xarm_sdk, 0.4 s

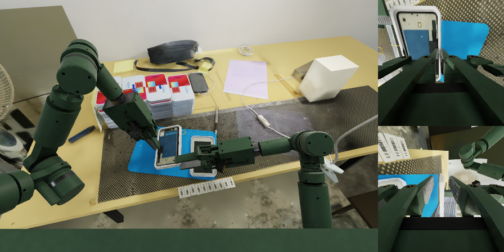R 385 20 81, -2 96 -29, 0 29 96, 35. L 458 114 72, 0 -29 -96, -2 96 -29, 3. Base. Head 0 50. Camera 114 1 588, 64 0 -77, 0 -100 0
right.set_servo_cartesian([385.2, 20.4, 81.2, 107.0, -0.5, -178.7])
right.set_gripper_position(346)
left.set_servo_cartesian([457.5, 113.7, 71.8, -162.9, -0.2, -179.1])
left.set_gripper_position(29)
base.move(0.0, 0.0, 0.0)
head.move(0.0, 50.0)

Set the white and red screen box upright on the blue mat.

right.set_servo_cartesian([383.5, 37.5, 76.9, 107.2, -0.1, -178.7])
right.set_gripper_position(286)
left.set_servo_cartesian([457.7, 113.6, 71.8, -163.0, -0.2, -179.1])
left.set_gripper_position(0)
base.move(0.0, -0.1, 0.0)
head.move(0.0, 49.9)
